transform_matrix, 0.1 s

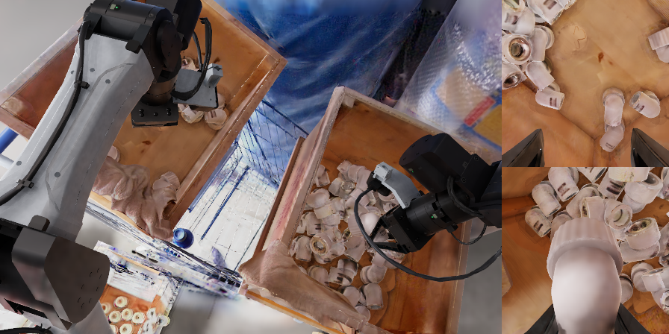R 204 -52 98, -10 44 -89, 53 -74 -42, 32. L 409 338 206, 30 29 -91, -93 -11 -35, 58. Camera 62 178 704, 42 -1 -91, -1 -100 1
right matrix: 0.844 0.526 -0.104 0.204 0.514 -0.737 0.440 -0.052 0.155 -0.425 -0.892 0.098; gripper: 0.032
left matrix: 0.200 -0.932 0.304 0.409 -0.950 -0.108 0.294 0.338 -0.241 -0.347 -0.906 0.206; gripper: 0.058

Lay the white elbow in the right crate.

right matrix: 0.876 0.456 -0.153 0.192 0.480 -0.805 0.348 -0.058 0.036 -0.379 -0.925 0.064; gripper: 0.021
left matrix: 0.178 -0.976 0.124 0.402 -0.901 -0.111 0.420 0.375 -0.396 -0.187 -0.899 0.173; gripper: 0.059
